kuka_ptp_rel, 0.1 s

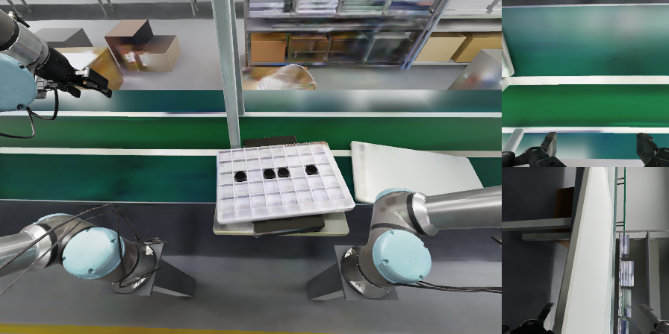R joints -26 -56 105 -74 -42 -70, 131 -870 63, 93 21 -29, 29 7 96, 88. L joints 72 -126 112 -104 -82 -16, 377 437 415, 47 -2 -88, 2 100 -1, 87. Camera -124 -23 744, 60 2 -80, 2 -100 -1

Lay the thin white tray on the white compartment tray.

R: PTP_REL {A1 -0.07, A2 0.73, A3 -0.28, A4 0.58, A5 0.15, A6 -0.80}
R: GRIP(48.2)
L: PTP_REL {A1 0.44, A2 0.61, A3 -0.18, A4 0.85, A5 -0.87, A6 1.81}
